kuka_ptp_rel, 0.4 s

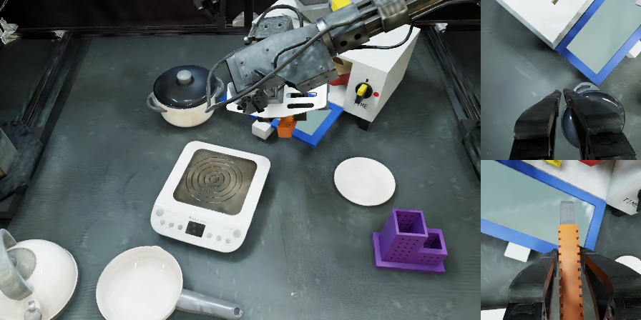R joints 5 30 -5 -30 92 113, 65 -72 84, 54 -36 -76, -26 -93 25, 21. L joints 32 13 1 -9 57 27, 231 52 151, 4 -34 -94, -99 -15 1, 1. Camera -425 2 559, 63 2 -77, 1 -100 -2

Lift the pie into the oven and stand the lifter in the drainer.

R: PTP_REL {A1 1.54, A2 -6.63, A3 2.81, A4 6.72, A5 1.21, A6 -15.14}
R: GRIP(0.0)
L: GRIP(1.8)
